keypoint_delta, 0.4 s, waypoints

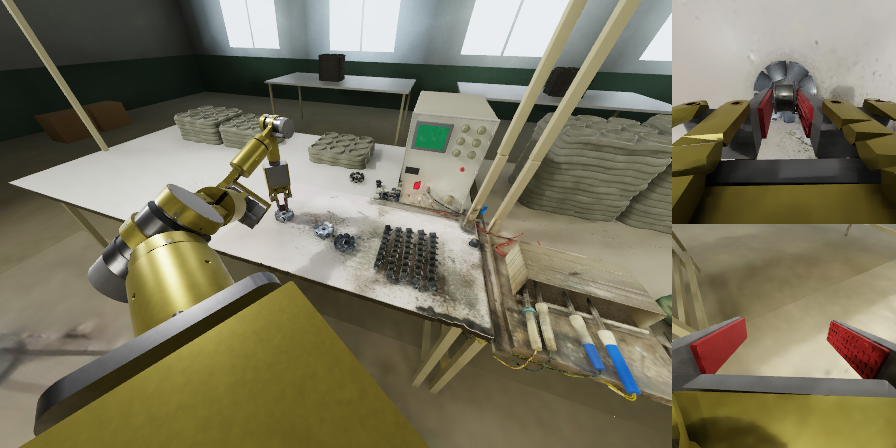R 717 932 -20, 59 65 48, 63 0 -78, 83. L -231 591 820, 0 100 0, 91 -1 42, 25. Base. Head 50 40. Camera 651, 0 64 77, 100 -1 0

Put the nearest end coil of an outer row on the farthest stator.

R500500500 L500510500514499507487500494 B500500500 E499500
